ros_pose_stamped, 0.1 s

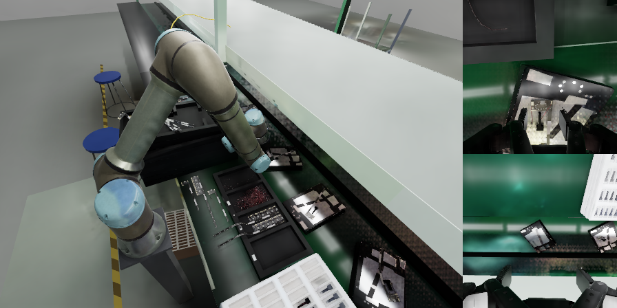R 373 -470 546, 48 -1 -88, 1 100 0, 88. L 625 615 45, 38 4 -93, 8 99 7, 46. Camera 148 10 830, 28 64 -72, 91 -41 0
right_pose: {position: {x: 0.3733, y: -0.4704, z: 0.5459}, orientation: {x: 0.005, y: 0.969, z: -0.003, w: 0.245}}
right_gripper: {position: 0.0875}
left_pose: {position: {x: 0.6248, y: 0.6154, z: 0.0452}, orientation: {x: 0.047, y: 0.980, z: 0.029, w: 0.190}}
left_gripper: {position: 0.0463}

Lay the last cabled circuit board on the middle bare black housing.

right_gripper: {position: 0.0876}
left_pose: {position: {x: 0.6164, y: 0.6118, z: 0.0595}, orientation: {x: 0.046, y: 0.970, z: 0.035, w: 0.238}}
left_gripper: {position: 0.0464}
